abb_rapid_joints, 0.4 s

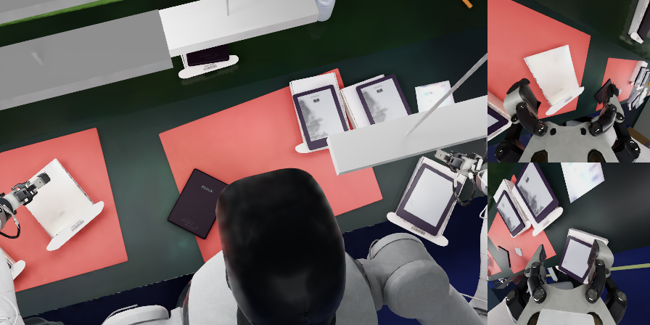R joints -130 -59 151 -116 -13 4 75, 225 -524 144, 53 11 -84, -41 -83 -37, 82. L joints 89 -33 -105 -86 3 1 -71, 409 481 156, 46 -35 -82, 18 -86 47, 120. Camera 41 49 1586, 20 -5 -98, -26 -97 0
T_ROB_R: MoveAbsJ [-129.5,-58.6,151.1,-116.1,-13.0,4.0,75.5], vmax, fine, tool0;
T_ROB_R: g_MoveTo 82.4;
T_ROB_L: MoveAbsJ [89.4,-33.4,-105.5,-86.4,3.1,0.6,-71.0], vmax, fine, tool0;
T_ROB_L: g_MoveTo 120.2;

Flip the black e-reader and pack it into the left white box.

T_ROB_R: MoveAbsJ [-136.7,-53.9,151.6,-108.3,-8.2,5.8,74.4], vmax, fine, tool0;
T_ROB_R: g_MoveTo 81.6;
T_ROB_L: MoveAbsJ [85.5,-31.7,-98.4,-77.3,-0.9,-2.1,-70.1], vmax, fine, tool0;
